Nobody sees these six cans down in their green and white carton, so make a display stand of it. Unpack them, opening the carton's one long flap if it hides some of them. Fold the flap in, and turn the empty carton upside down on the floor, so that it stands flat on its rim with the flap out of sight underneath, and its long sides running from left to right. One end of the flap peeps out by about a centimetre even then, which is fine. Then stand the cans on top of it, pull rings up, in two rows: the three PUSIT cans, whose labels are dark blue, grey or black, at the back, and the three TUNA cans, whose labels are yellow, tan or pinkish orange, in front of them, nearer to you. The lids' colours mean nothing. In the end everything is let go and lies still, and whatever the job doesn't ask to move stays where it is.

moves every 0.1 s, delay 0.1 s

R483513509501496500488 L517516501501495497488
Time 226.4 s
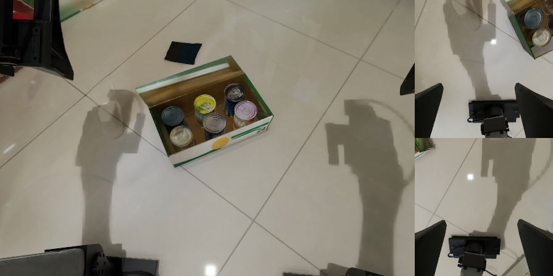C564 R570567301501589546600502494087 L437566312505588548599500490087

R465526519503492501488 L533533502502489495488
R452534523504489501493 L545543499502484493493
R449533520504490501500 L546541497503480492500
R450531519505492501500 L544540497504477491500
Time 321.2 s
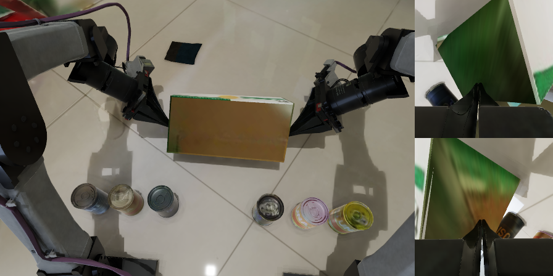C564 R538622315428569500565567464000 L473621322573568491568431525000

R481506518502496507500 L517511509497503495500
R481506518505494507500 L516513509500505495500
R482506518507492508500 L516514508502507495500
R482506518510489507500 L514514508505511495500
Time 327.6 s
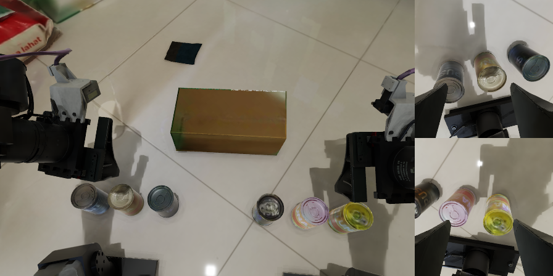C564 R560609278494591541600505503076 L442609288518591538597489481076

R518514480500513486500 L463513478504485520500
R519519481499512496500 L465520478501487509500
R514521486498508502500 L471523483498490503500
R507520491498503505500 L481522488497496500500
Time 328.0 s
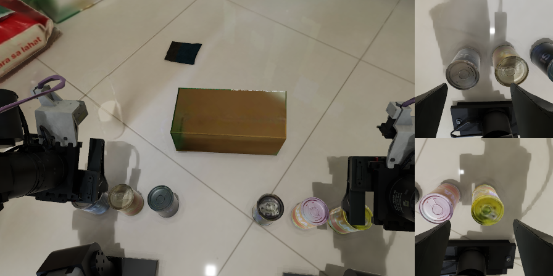C564 R565613272508589544600496491076 L436613282505590542600498492076

R501512498498499504500 L487513494
R499505502499498503500 L488505497500500503500
R500501503 L487502498501499505500
R501502502 L486502497500498506500
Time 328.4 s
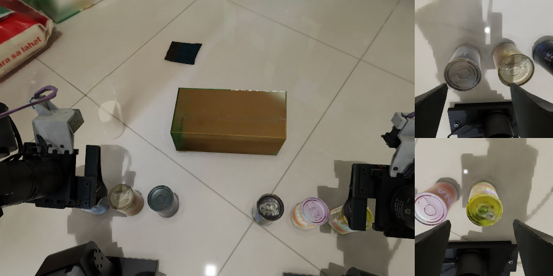C564 R565615271505589545600499492076 L436615281510590543599494490076

R502502501 L486502497500497506500
R502502501 L485503496499497506500
R502502501 L485503496499497506500
R502502501 L485503496500496506500
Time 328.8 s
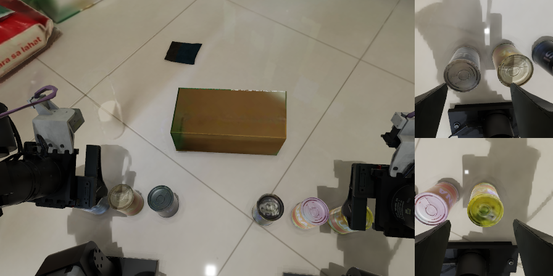C564 R565615271504589545600499492076 L436615282510590543599494490076

R502502501 L485503496500496506500
R502502501 L485503496499496506500
R502502500 L486503496499496506500
L486503496499496506500
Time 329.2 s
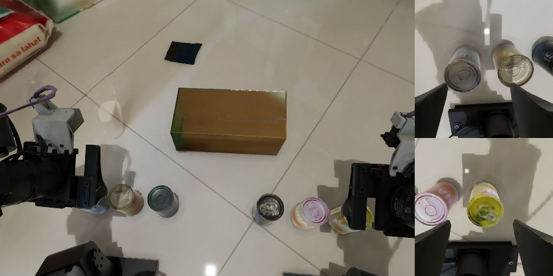C564 R565616271504590544600500492076 L436615282510590543599494490076

L486503496499496506500
L486503496499496506500
L486503496499496506500
R501512498 L478507496499496506500
R501525496 L471512495499497506500
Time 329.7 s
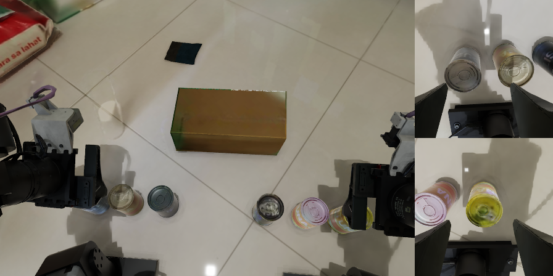C564 R565616272504590544600499492076 L434615282508589544600495492076

R500533493 L477520495498499505500
R499533494 L487526496498502503500
R498527496 L495528496498503502500
R498523494 L497528495
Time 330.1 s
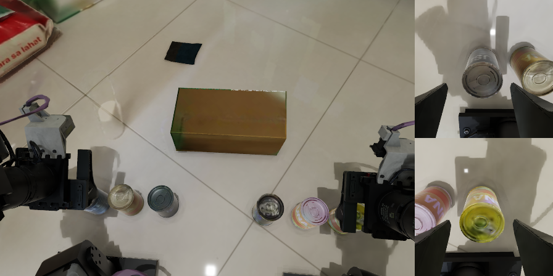C564 R566627271504590544600499492076 L429622282504590544600498493076

R498512496 L499527494497501500500
R499504499 L500527492496500499500
L499515495498500500500
L497504498500500501500
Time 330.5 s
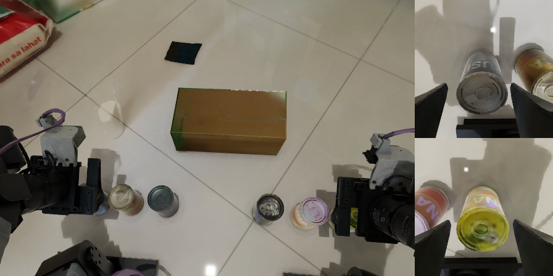C564 R565630270504590543600499492076 L430630280506591541600497492076

L496499500
L495499500
L495499500
L496499500
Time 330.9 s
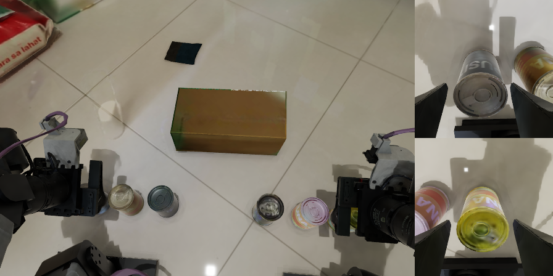C564 R565630270504590543600499492076 L429630280506591541600497492076

L496499500
L496499500
L496499500
L496499500
L496499500
L497499500
L498499500
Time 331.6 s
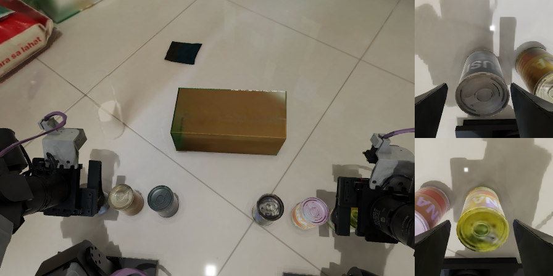C564 R565630270504590543600499492076 L429630280506591542600497492076

hold
hold
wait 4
R500500500500500500464 L498500500500499501464
R500500500500500500464 L499500500500499501464
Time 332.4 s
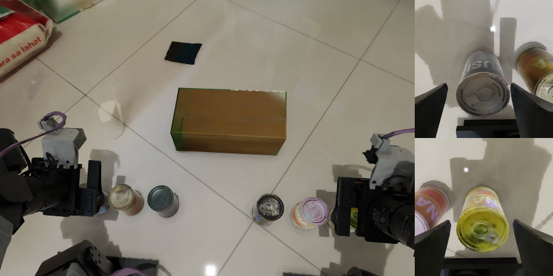C564 R565630270504590543600499492061 L429630280506591542600498492062

R500500500500500500480 L499500499500499501479
R500500500500500500489 L499500499500499501489
R500500500500500500489 L500500499500499500489
R500500500499500500489 L500501499499499500489
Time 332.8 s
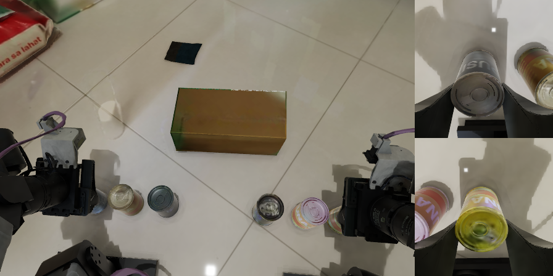C564 R565630270504590543600499492053 L428630281505590543600499492053

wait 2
R501477501 L500477500
R501455502 L499453502
R503434509 L497430510
R506421520508500497490 L495421518506500503490
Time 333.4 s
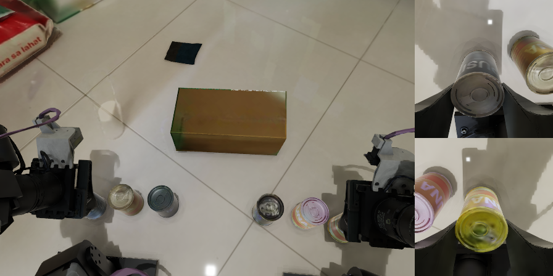C564 R565622267502593537600501492053 L429619279506592539600497493053

R500424525507500497490 L509429522504499502490
R494429528505500498490 L523438526503499501490
R486442539504501498490 L539458533502497500490
R482451546504503498490 L548474536501493500490
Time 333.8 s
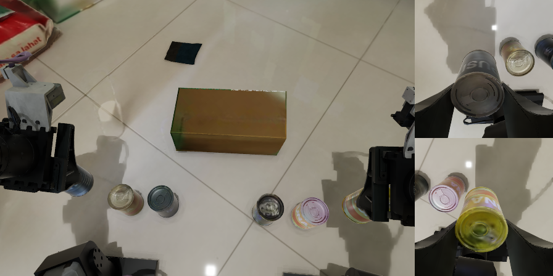C564 R562600276500591541600501497053 L435599287507591541599500485053

R477464552503504498490 L553487538500490499490
R475471554503506498490 L553490541501487500490
R479484548503506498490 L553491542502487500490
R483491544506507498490 L553491543503487500490
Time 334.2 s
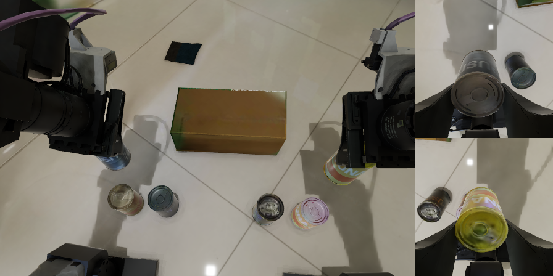C564 R552595292499593537600501499053 L455598299507592538599499484053

R492502529504506498490 L554491543504488500490
R497509518502505498490 L555490544504490500490
R501501511503504498490 L556490544504491500490
R502495505504503498490 L557491545505492499490
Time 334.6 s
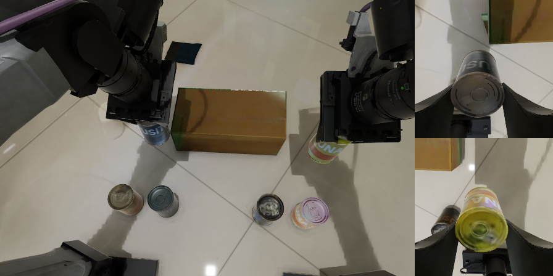C564 R549598299501592539600501496053 L474598313504592538599500488053

R502494503503502498490 L558492544505493499490
R502494503503502498490 L559492544504494500490
R502494503503501498490 L558494542503494500490
R502494503503501498490 L558497541503495500490
